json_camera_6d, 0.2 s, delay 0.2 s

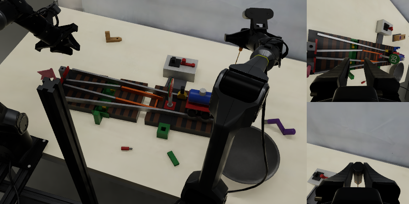R 289 -213 1086, -3 -39 92, 100 5 6, 19. L -254 -170 1103, 56 35 75, 83 -30 -47, 28. Camera 960, 0 -63 -78
{"right": {"position": [0.289, -0.213, 1.086], "rotation": [0.072, -0.920, -0.385, 0.997, 0.054, 0.057], "gripper": 0.019}, "left": {"position": [-0.254, -0.170, 1.103], "rotation": [-0.058, -0.885, 0.461, 0.828, -0.301, -0.474], "gripper": 0.028}}

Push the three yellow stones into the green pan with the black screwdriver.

{"right": {"position": [0.335, -0.199, 1.089], "rotation": [-0.028, -0.922, -0.387, 0.995, -0.064, 0.080], "gripper": 0.000}, "left": {"position": [-0.254, -0.170, 1.103], "rotation": [-0.058, -0.885, 0.462, 0.828, -0.301, -0.473], "gripper": 0.028}}
